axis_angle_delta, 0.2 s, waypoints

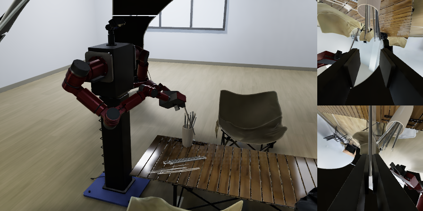R 512 -28 359, 43 76 -48, -86 18 -48, 4. L 425 218 286, 75 -63 -21, 61 78 -16, 31. Camera 952 -1674 976, -32 88 -34, 94 34 0

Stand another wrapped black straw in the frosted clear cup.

right position: 0.1 5.4 4.1; rotation: 0.51 0.61 -0.61 19.7; gripper: 0.3
left position: 0.0 0.0 0.0; gripper: 2.9
